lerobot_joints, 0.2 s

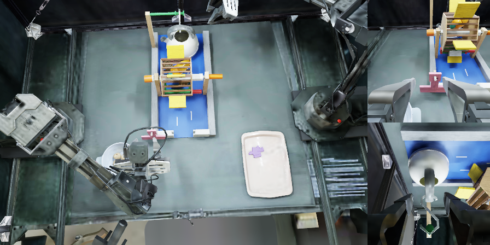R joints -51 11 1 31 58 -61, 313 -91 187, 0 56 -83, -100 2 1, 42. L joints -41 24 4 45 106 -136, -96 138 148, 90 -2 -44, -2 -100 -1, 45. Camera -316 27 970, 32 -1 -95, -6 -100 -1
{"right_j1.pos": -51.2, "right_j2.pos": 10.7, "right_j3.pos": 1.3, "right_j4.pos": 31.3, "right_j5.pos": 57.7, "right_j6.pos": -61.5, "right_grip.pos": 65, "left_j1.pos": -41.2, "left_j2.pos": 24.0, "left_j3.pos": 4.5, "left_j4.pos": 45.3, "left_j5.pos": 106.3, "left_j6.pos": -136.3, "left_grip.pos": 69}

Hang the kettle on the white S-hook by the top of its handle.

{"right_j1.pos": -51.5, "right_j2.pos": 9.7, "right_j3.pos": 1.7, "right_j4.pos": 31.5, "right_j5.pos": 58.1, "right_j6.pos": -61.9, "right_grip.pos": 66, "left_j1.pos": -41.2, "left_j2.pos": 24.0, "left_j3.pos": 4.5, "left_j4.pos": 45.3, "left_j5.pos": 106.3, "left_j6.pos": -136.3, "left_grip.pos": 71}
